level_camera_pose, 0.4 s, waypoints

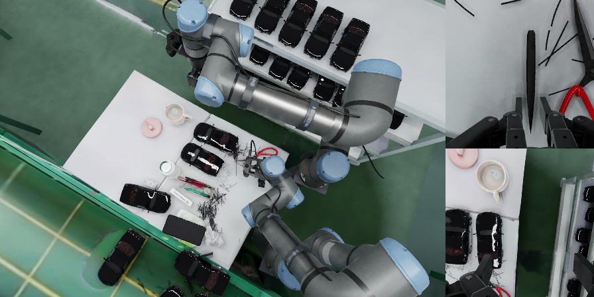R -70 855 437, 0 100 0, 39 -1 92, 87. L 183 1195 113, 0 100 0, 20 0 98, 22. Camera 1212, 0 98 19, 100 0 0
R483714359500600500539499592087 L546799278500600500520500598022

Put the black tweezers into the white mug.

R483714359501600500539499592087 L546799278500600500520500598000
